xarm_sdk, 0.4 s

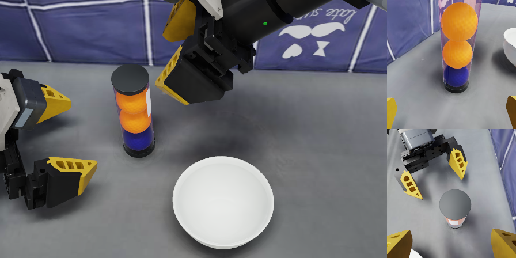R 396 69 176, 5 75 -65, 100 -8 -1, 65. L 380 188 59, 40 -88 -25, -91 -41 1, 93. Camera 7 49 583, 59 -1 -81, -1 -100 0
right.set_servo_cartesian([395.7, 69.5, 176.0, -178.7, -49.1, 84.2])
right.set_gripper_position(597)
left.set_servo_cartesian([380.2, 187.9, 59.4, 177.1, -75.5, -62.9])
left.set_gripper_position(850)

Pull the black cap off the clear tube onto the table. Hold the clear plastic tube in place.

right.set_servo_cartesian([402.0, 97.1, 147.7, -178.6, -48.8, 83.8])
left.set_servo_cartesian([394.4, 148.7, 48.2, 173.8, -77.9, -68.0])
left.set_gripper_position(715)
